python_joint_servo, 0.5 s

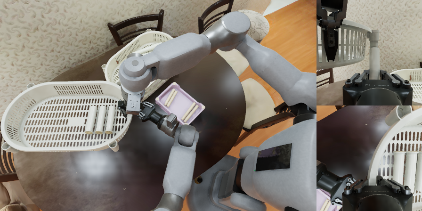R joints 36 72 -63 71 12 -30 -80, 593 -15 362, 18 14 -97, 91 35 22, 12. L joints 2 -72 71 -94 -67 -10 -70, 632 -106 308, 97 -23 -4, -23 -97 -8, 26. Camera 368 218 1107, 15 -40 -90, -93 -36 0
right.servo_j([0.625, 1.262, -1.106, 1.247, 0.202, -0.526, -1.404])
right.gripper.move(0.012)
left.servo_j([0.027, -1.250, 1.241, -1.647, -1.171, -0.167, -1.227])
left.gripper.move(0.026)

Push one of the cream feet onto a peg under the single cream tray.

right.servo_j([0.627, 1.260, -1.105, 1.246, 0.202, -0.525, -1.402])
right.gripper.move(0.000)
left.servo_j([0.067, -1.258, 1.213, -1.578, -1.098, -0.195, -1.173])
left.gripper.move(0.000)
